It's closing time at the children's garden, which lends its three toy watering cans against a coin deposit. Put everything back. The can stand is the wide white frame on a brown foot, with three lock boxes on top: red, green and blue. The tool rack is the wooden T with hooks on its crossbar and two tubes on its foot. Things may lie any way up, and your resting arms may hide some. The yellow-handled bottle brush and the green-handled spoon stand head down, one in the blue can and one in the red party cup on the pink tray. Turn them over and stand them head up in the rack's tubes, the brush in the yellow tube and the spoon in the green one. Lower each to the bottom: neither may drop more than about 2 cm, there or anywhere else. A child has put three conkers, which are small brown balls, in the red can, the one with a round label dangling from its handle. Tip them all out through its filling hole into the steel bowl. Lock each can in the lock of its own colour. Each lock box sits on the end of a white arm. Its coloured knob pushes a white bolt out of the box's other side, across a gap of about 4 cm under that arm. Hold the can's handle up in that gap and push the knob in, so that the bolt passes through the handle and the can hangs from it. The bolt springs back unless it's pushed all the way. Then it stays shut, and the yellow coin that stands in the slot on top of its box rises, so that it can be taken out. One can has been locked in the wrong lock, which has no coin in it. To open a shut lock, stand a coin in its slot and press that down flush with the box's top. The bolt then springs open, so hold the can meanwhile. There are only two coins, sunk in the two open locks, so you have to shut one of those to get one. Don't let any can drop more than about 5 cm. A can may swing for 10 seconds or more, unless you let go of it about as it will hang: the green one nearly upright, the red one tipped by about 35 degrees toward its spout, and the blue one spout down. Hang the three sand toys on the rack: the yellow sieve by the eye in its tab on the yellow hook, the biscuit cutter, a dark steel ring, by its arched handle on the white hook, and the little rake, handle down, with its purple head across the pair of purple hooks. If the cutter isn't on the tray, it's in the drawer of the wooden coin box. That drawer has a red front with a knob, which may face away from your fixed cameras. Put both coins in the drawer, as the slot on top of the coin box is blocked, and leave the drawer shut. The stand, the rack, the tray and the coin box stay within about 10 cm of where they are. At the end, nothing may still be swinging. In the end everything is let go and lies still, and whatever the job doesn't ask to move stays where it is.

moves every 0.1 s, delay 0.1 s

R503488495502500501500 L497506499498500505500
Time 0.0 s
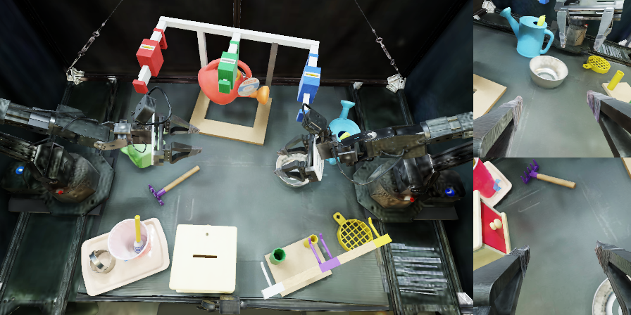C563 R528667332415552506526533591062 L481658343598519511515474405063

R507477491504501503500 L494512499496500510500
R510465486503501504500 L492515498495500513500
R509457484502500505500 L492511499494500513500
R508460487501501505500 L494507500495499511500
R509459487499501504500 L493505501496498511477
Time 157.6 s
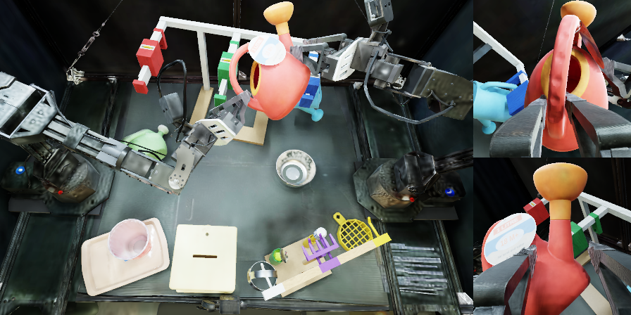C563 R531603367422521558562537570048 L508617347553489584543418462015

R490494512500502502500
R492494511
R493493509
R492493508
R493493507
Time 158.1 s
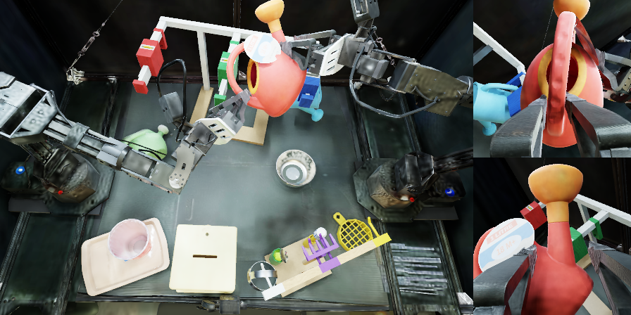C563 R528604371423521560563537569048 L507617348553489584543418462015

R495493504
R496493504
R495493505
R494494506
R495494504
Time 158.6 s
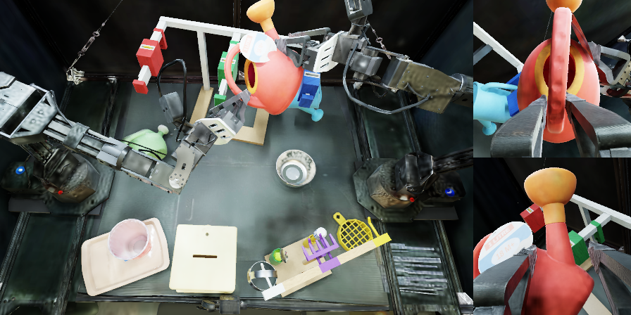C563 R525604373423521560563537568048 L508617348553489584543418462014

R498494503
R499494501
R500493501
R499493501500500502460
R500493502500500502460
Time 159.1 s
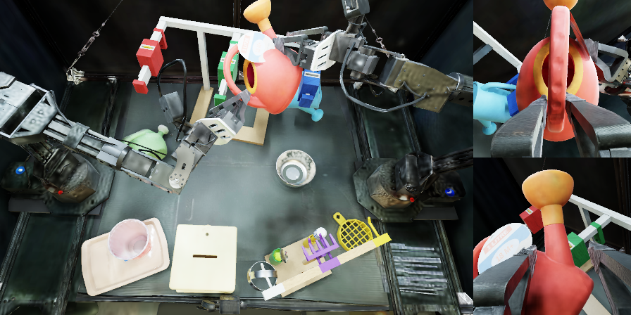C563 R524604374423521560563537568042 L508617348553489584543418462014

R501494501500500502465
R502494501501501501484
R502497502 L499500502
R502498501
R501498500
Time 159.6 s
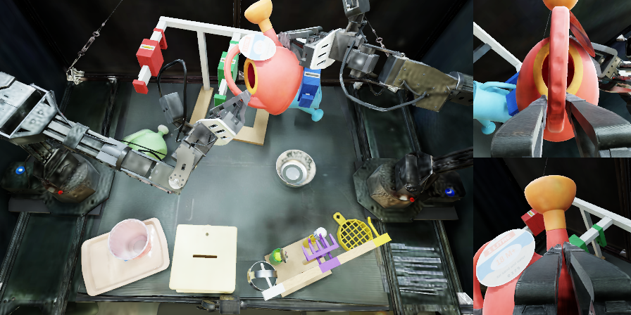C563 R524603374423520560563537568000 L508617348553489584542418462014

L499500502
hold
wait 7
R500499500499497499540
R500497500499495498540
R501495501499494498533
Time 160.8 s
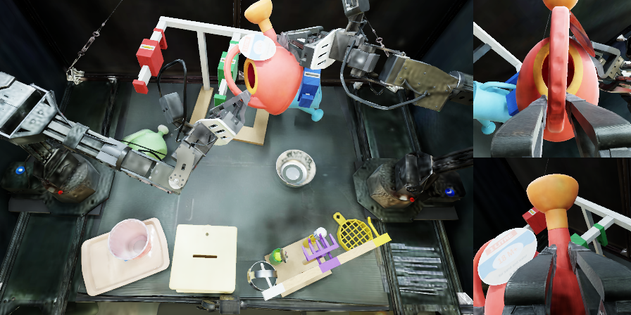C563 R523603373421521558562537570019 L508617348553489584542418462014

R503494503498493498514
R502494502498493498500
R501493502497493498500
R501494500497493498500
R500495501497494498500
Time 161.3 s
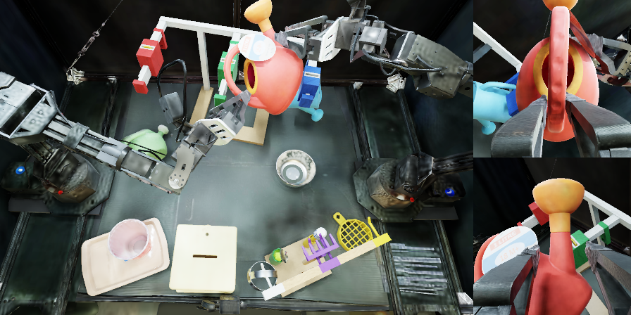C563 R524601374417526549555534576042 L508617348553489584542418462014

R496499503498497500500
R492502506
R489504507
R489503508
R492502507
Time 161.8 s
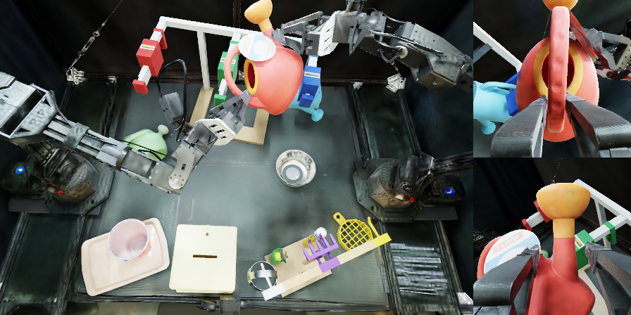C563 R521601375415528545553535577042 L508617348553489584542418462014

R494502506
R494500506
R493501506
R495500505
R496501505
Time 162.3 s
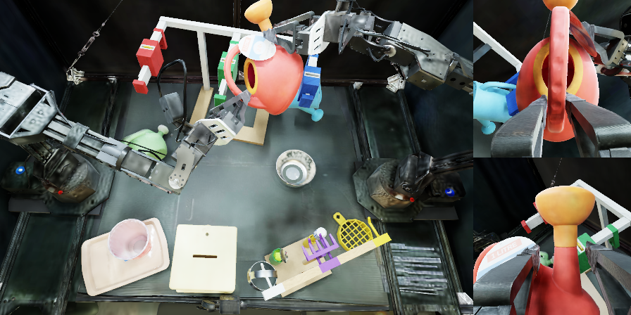C563 R518602376415528545553535577042 L508617348553489584542418462014

R495500506
R495501506
R497500505
R499500504
R500499503
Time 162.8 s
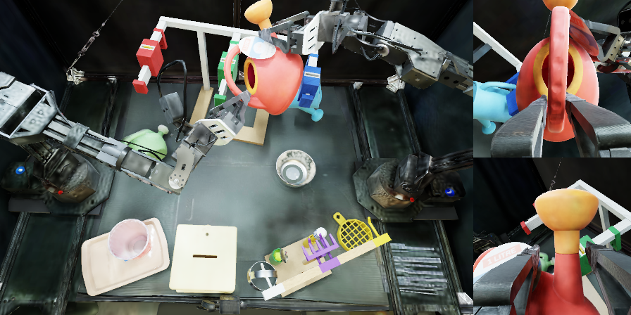C563 R516603377415528545553535577042 L508617348553489584543418462014

R501498503
R501499502
R501498502
R501499502
hold
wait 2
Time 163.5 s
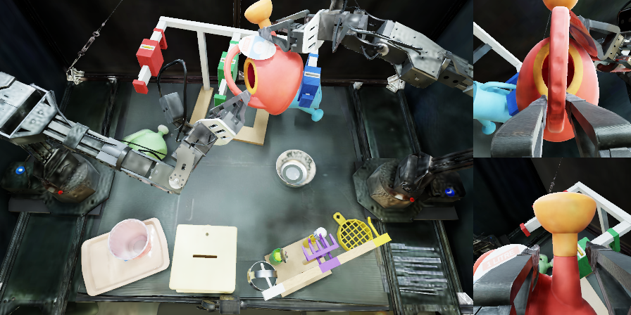C563 R516603378415527545553535577042 L508617348553489584543418462014

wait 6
R499501501498500499500
R497503503497499498500
R496504504497499498500
R496502503497499499500
R497501501
R498500500
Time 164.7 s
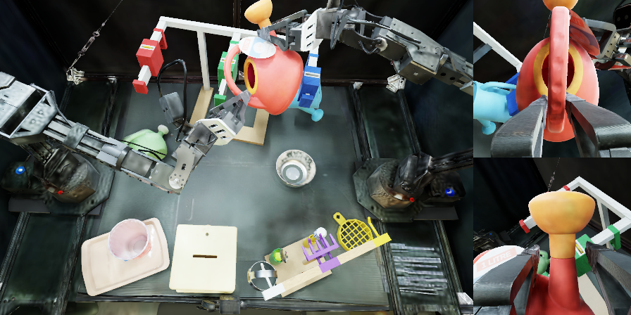C563 R515604379415530543552536577042 L508617348553489584543418462014

R498499500
hold
R499499500500500500460
R499500500500500500460
R499499500500500500470
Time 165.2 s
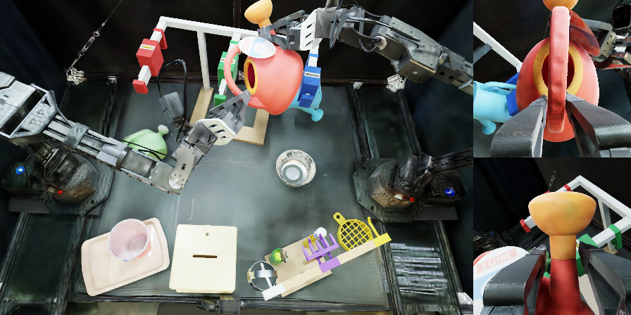C563 R515604379415531543552537577030 L508617348553489584543418462014

R500499500500500500478
R500500500500500500478
R499500499500500500478
hold
hold
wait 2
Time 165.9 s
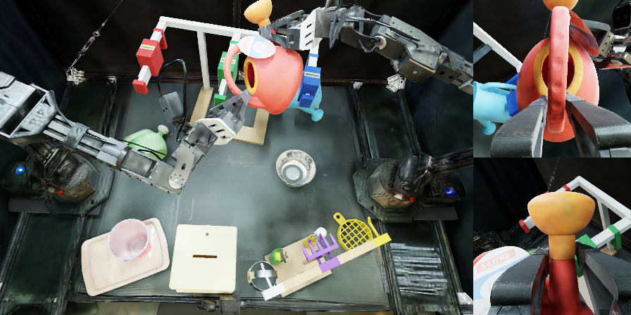C563 R515604379415531543553537577023 L508617348553489584543418462014

L500501499500500500519
L500501499499500500519
L500500499500500500515
hold
hold
hold
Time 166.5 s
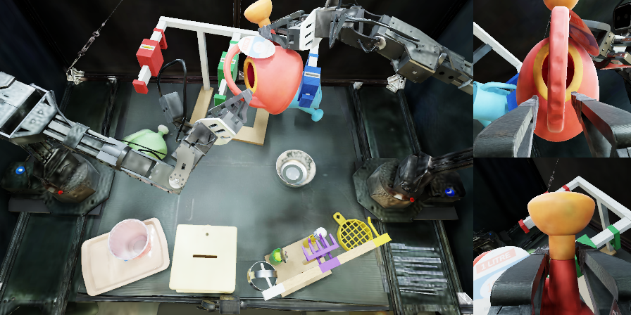C563 R515604379415531543553536577023 L508617348553489584543418462031

hold
L495501491
L490502483
L486503476
L484504474
R506508491498500499490 L484503477
R512518483496501496490 L485502479
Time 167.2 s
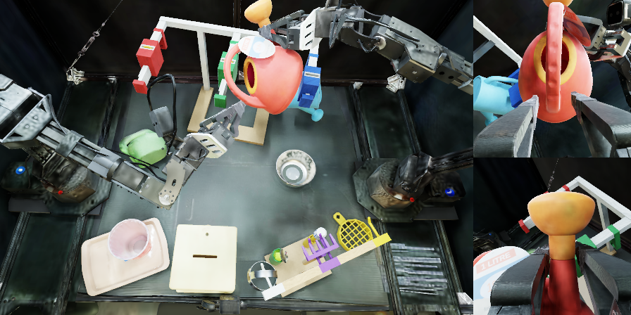C563 R515604379415531543553537576023 L503618340553488584543418462031

R518527475495501495490 L488502486
R520532474496502493490 L492503491
R520532475496502493490 L494502495
R521534476497502493490 L496501498
R521535478497502494490 L497501499
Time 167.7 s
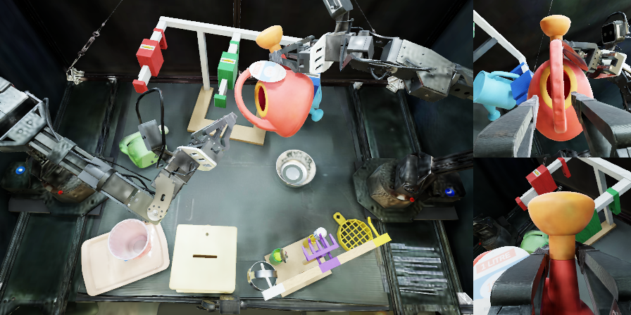C563 R521612370418538543557540572023 L500619334553488584543418462031

R521535478497502494490 L498500499
R522536479498503494490
R522537479498503494490
R523537479499502494490
R523538482499503494490
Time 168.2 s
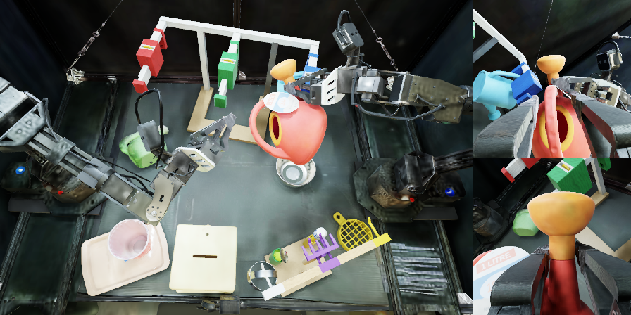C563 R531626359423546544563542566023 L499619334553488584543418462031

R523539483499503494490
R523539483499503495490
R524540485500503495490
R524540487500503495490
R524540489501504495490
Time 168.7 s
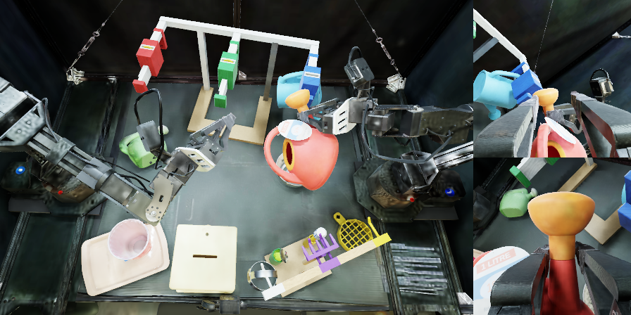C563 R541640350427551545567544560023 L499619334553489584543418462031

R525540495502505496490
R527541498503505496490
R527540502503506496490
R527538510505508496490
R528536517506510496490
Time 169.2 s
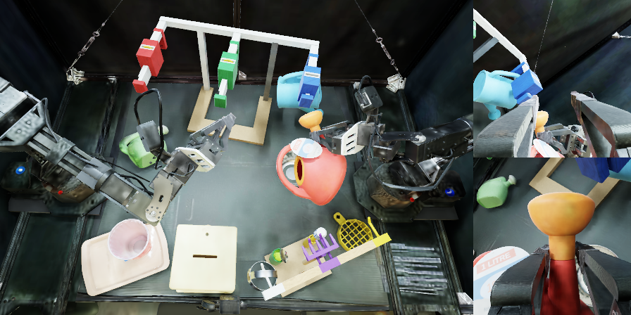C563 R552655347432554550573544553023 L499619334553489584543418462031

R527533521507510496490
R524526523508509496490
R520519523509508496490
R516515521508508496490
R514512519507507496490
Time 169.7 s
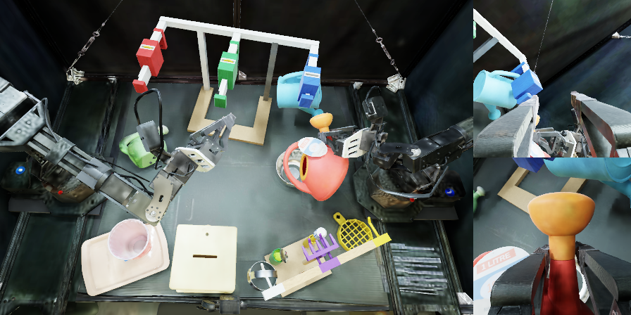C563 R561664354440551561580539545023 L499619334553489584543418462031

R512511517507506496490
R511510516506505495490
R510509514506504494490
R510510514506504494490
R509509511506503494490
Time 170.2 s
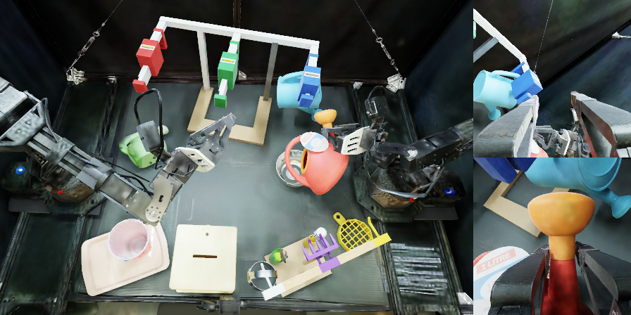C563 R564666358445550567583537541022 L499619334553489584543418462031

R508509511506503494490
R509509512505504494490
R508508510504503494490
R506507508504502495490
R505507505504501495490
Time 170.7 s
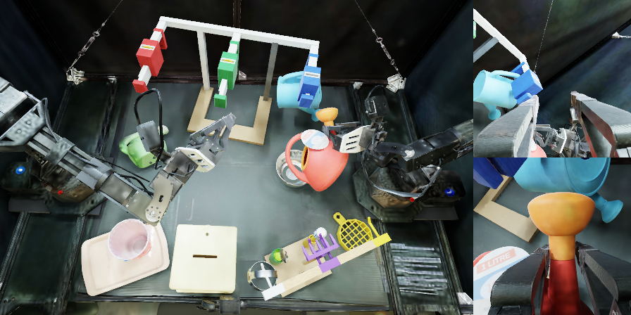C563 R565667361448550570585534539022 L499619334553489584543418462031

R504506505504501496490
R505505505504501496490
R505506505503501496490
R503504504503500497490
R502502502
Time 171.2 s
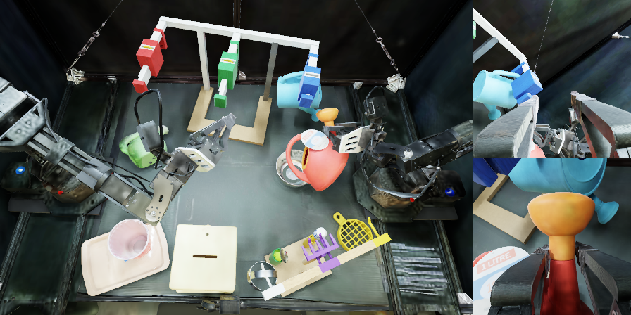C563 R566668362450549571587531539022 L499619334553489584543418462031

R502502502
R501501501
hold
hold
hold
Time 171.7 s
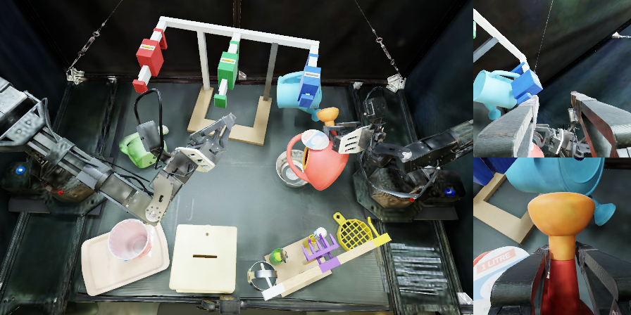C563 R567669362451549572587529540022 L499619334553489584543418462031

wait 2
R498500500499500496490
R497501500499500491490
R494501500497501486490
R491499499496501483490
R489499499496501481490
R489500499496501481490
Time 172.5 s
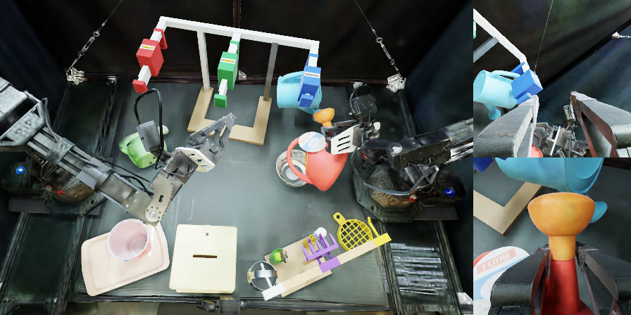C563 R566671363462559571591509540022 L499619334553489584543418462031

R488501499496501481490
R487501500496502481490
R486499500496502481490
R485497500495502481490
R485496500495501481490
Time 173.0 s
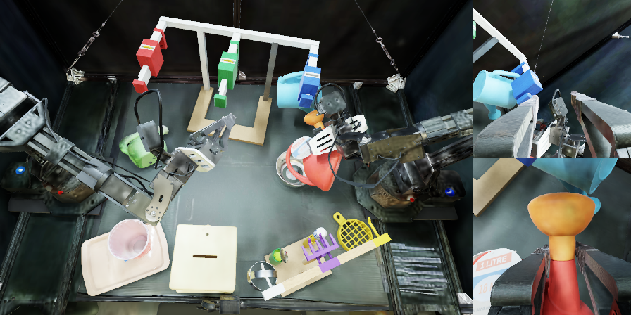C563 R561673363486571569589478540022 L499619334553489584543418462031

R485496500496502482490
R484497499496502482490
R484497499496502482490
R484496500497502482490
R484496500497502482490
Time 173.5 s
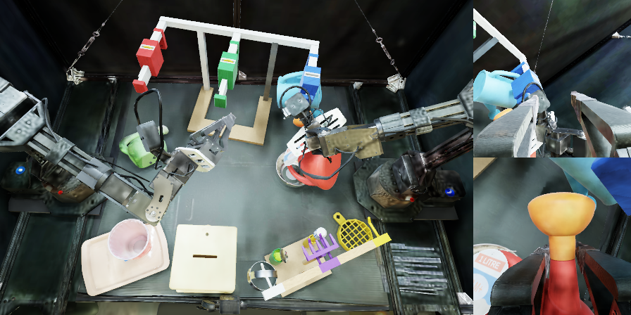C563 R556675364512574566576450542022 L499619334553489584543418462031

R485497500497502482490
R485497500497502482490
R484497499496502482490
R484497499497502482490
R485497500497502482490
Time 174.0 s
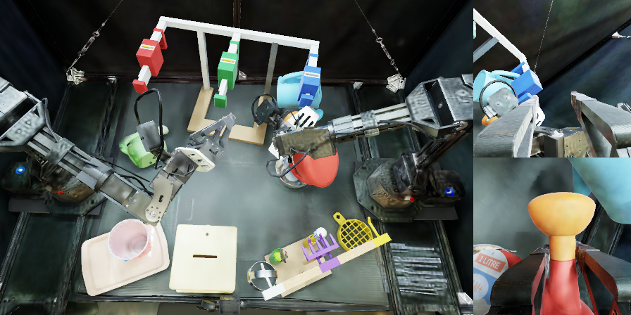C563 R550677365538568563555429544022 L499619334553489584543418462031

R485497500497501482490
R485498500497502482490
R486499500497502482490
R486497500498502483490
R486495500498501483490
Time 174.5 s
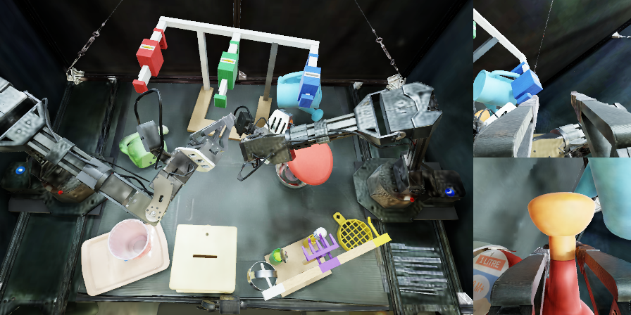C563 R545680365558555560530417548022 L499619334553489584543418462031

R487494500498501483490
R488494500499501484490
R490493500499501487490
R491493499499501489490
R493491499500501493490
